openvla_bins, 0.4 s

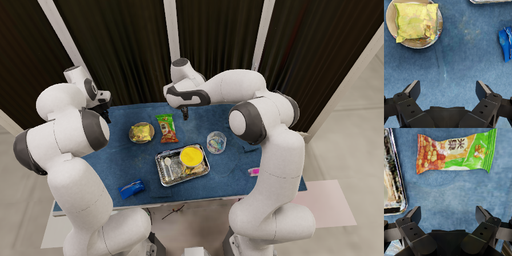R -42 -82 1217, 2 57 82, -19 -80 57, 85. L -423 -1 1155, 21 74 64, 11 63 -76, 85. Camera 1101, -3 -57 -82

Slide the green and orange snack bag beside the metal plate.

done
